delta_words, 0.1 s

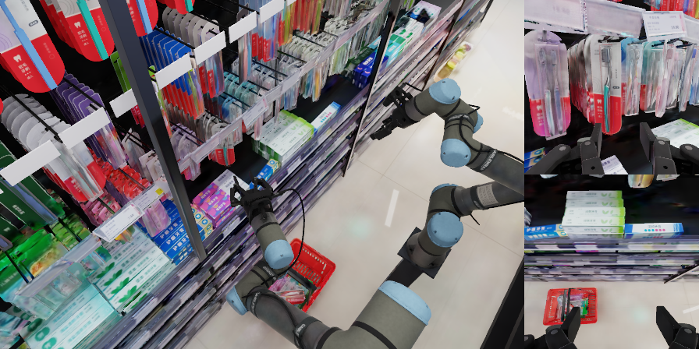R 419 975 888, -38 87 31, 65 1 76, 88. L -64 953 665, -35 7 93, 94 0 35, 48. Camera 2054, 0 82 58, 100 0 0

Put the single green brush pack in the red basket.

L left 29 up 21 away 23 tipaway 3 cw 1 tipleft 2 close 1
